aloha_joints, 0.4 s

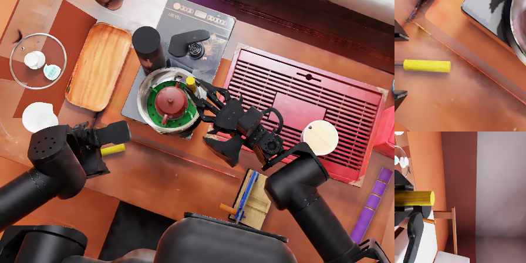R joints -3 -23 45 -101 -20 -3 16, 400 99 284, 48 88 0, 88 -48 0, 17. L joints 24 55 -22 -124 -15 61 -49, 233 326 58, 5 -10 -99, -89 -45 0, 65. Camera 156 37 1252, 15 3 -99, 21 -98 0
[0.411, 0.965, -0.383, -2.168, -0.270, 1.069, -0.861, 0.63, -0.061, -0.400, 0.778, -1.770, -0.348, -0.047, 0.277, 0.17]

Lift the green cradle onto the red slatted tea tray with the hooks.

[0.381, 0.942, -0.419, -2.131, -0.284, 1.056, -0.852, 0.63, -0.061, -0.400, 0.778, -1.770, -0.348, -0.047, 0.277, 0.00]
